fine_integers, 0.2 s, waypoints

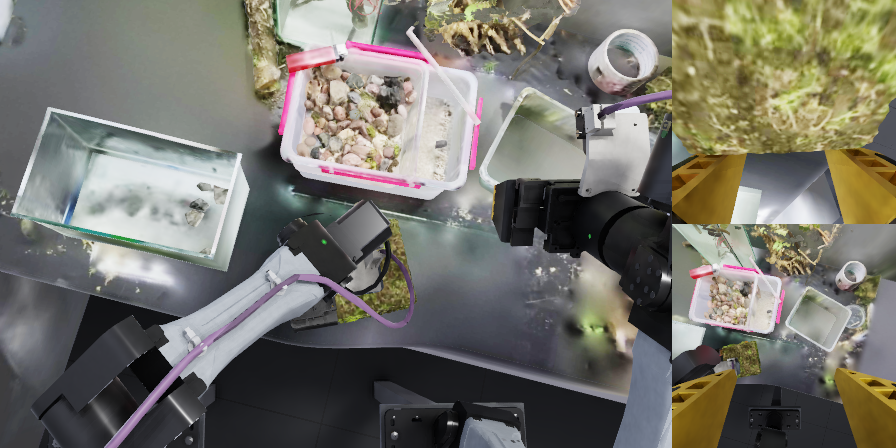R 272 -270 313, 49 1 -87, 2 -100 0, 93. L 212 -21 22, -1 2 -100, -99 -15 0, 75. Camera 134 -9 863, 20 -6 -98, -1 -100 6
27240,-27004,31306,-30333,-260,-7915,9300,21186,-2129,2214,-23761,20383,312,7454

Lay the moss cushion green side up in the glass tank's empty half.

27234,-26998,31312,-30331,-260,-7916,9300,20581,-4671,2505,-26431,16818,71,7552
